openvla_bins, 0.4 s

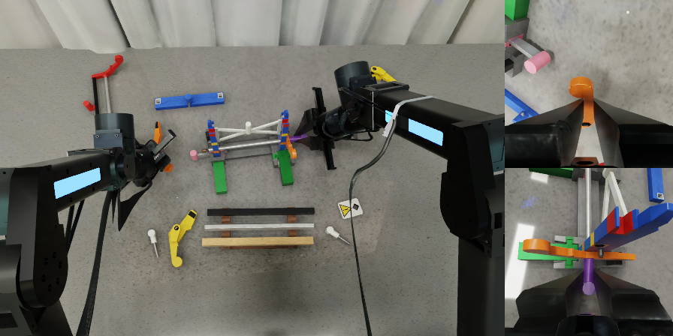R 102 -67 780, -54 18 82, -13 -98 13, 11. L -201 -11 772, 16 -5 99, -73 67 15, 9. Camera 761, 0 -38 -93

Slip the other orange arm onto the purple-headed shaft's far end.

128 128 128 128 128 128 0 138 131 119 133 179 104 0
